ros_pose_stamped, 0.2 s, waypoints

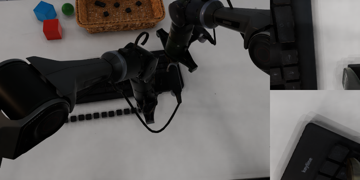R 402 -137 34, -2 -1 -100, -89 -46 3, 3. L 274 -41 38, -2 -13 -99, -100 -3 3, 13. Camera 7 26 684, 44 -5 -90, -11 -99 0
right_pose: {position: {x: 0.4024, y: -0.1369, z: 0.0345}, orientation: {x: 0.856, y: -0.518, z: -0.008, w: 0.010}}
right_gripper: {position: 0.0031}
left_pose: {position: {x: 0.2744, y: -0.0407, z: 0.0379}, orientation: {x: 0.716, y: -0.695, z: 0.036, w: 0.053}}
left_gripper: {position: 0.0134}

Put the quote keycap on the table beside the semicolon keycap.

right_pose: {position: {x: 0.4041, y: -0.1369, z: 0.0055}, orientation: {x: 0.855, y: -0.518, z: -0.006, w: 0.010}}
right_gripper: {position: 0.0035}
left_pose: {position: {x: 0.2714, y: -0.0426, z: 0.0216}, orientation: {x: 0.719, y: -0.691, z: 0.044, w: 0.054}}
left_gripper: {position: 0.0000}
